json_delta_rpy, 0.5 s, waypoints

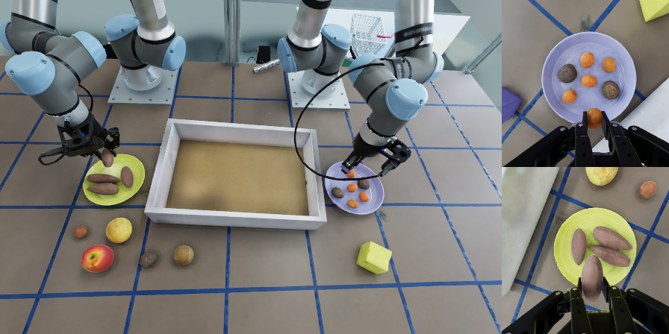R 413 -377 86, -1 0 -100, 40 -92 -1, 34. L 451 374 92, 0 0 -100, 65 -76 0, 25. Camera 813 20 708, -50 6 -86, 2 100 6

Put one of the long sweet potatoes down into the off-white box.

{"right": {"position": {"x": -5.0, "y": 25.2, "z": 56.2}, "rotation": {"roll": -0.1, "pitch": -0.2, "yaw": -5.0}, "grip": 0.10}, "left": {"position": {"x": -8.9, "y": -22.5, "z": 49.2}, "rotation": {"roll": 0.0, "pitch": -0.1, "yaw": -10.1}}}
